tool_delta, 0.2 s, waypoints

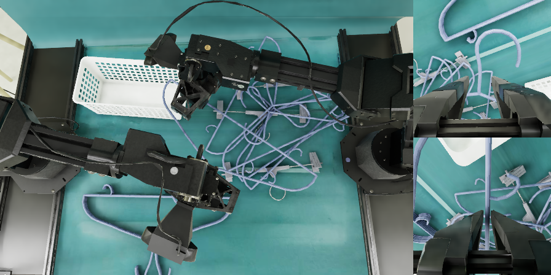R -17 617 256, 2 100 -1, 58 -1 81, 3. L -26 567 43, -2 100 1, -93 -2 38, 23. Camera 799, -1 97 26, 100 1 0

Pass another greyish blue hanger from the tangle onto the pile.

R499488495501501498497 L491497496501500500501
